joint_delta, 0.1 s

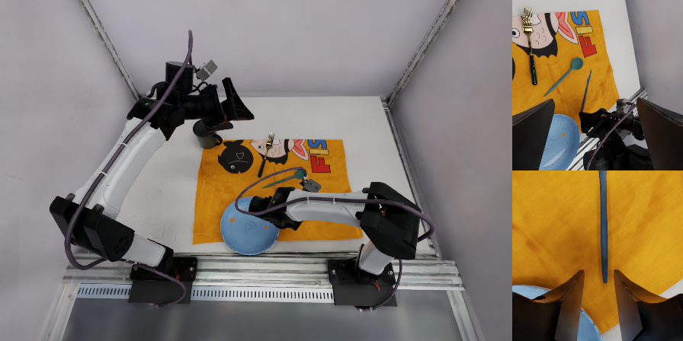R joints 66 99 59 -60 37 107, 175 -98 43, 49 -37 -79, -61 -79 -1, 34. L joints -20 86 90 -37 29 -37, 349 75 319, 51 -70 -50, -23 -67 70, 89. Camera -111 16 850, 49 1 -87, 2 -100 0

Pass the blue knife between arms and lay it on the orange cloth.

R504505497489523506499
